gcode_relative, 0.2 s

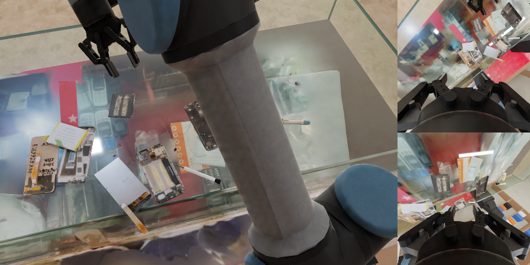R 446 40 135, -67 -29 -68, -4 -91 42, 47. L 329 299 309, -1 1 -100, -67 -74 0, 85. Camera -125 1 701, 53 -13 -84, -24 -97 0

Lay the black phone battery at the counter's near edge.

T1 G91 G1 X2.5 Y4.8 Z-17.7 A1.5 B-4.2 C-0.2 S47.2
